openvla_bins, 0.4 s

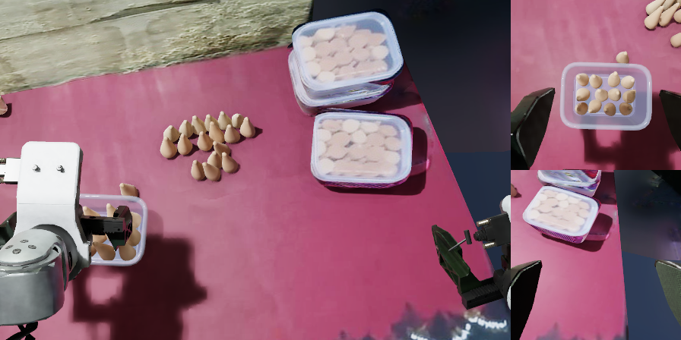R 212 48 629, -21 -50 84, 96 -25 9, 82. L -174 44 675, 1 -25 97, 100 4 0, 80. Camera 746, 0 -37 -93

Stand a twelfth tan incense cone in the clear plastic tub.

128 128 128 128 128 128 255 129 128 128 128 129 128 254
